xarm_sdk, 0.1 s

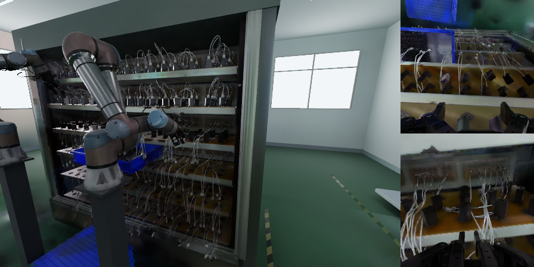R 387 -612 94, 90 0 -44, -4 -100 -8, 17. L 367 462 364, 49 -2 -87, 0 100 -2, 87. Camera -471 -1025 295, 92 33 -19, 34 -94 0
right.set_servo_cartesian([387.2, -612.0, 93.8, -169.9, -63.3, -11.5])
right.set_gripper_position(168)
left.set_servo_cartesian([366.9, 461.6, 363.8, -178.5, 29.0, -179.2])
left.set_gripper_position(848)

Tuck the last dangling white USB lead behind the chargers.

right.set_servo_cartesian([386.1, -610.6, 93.0, -172.2, -63.6, -8.9])
right.set_gripper_position(170)
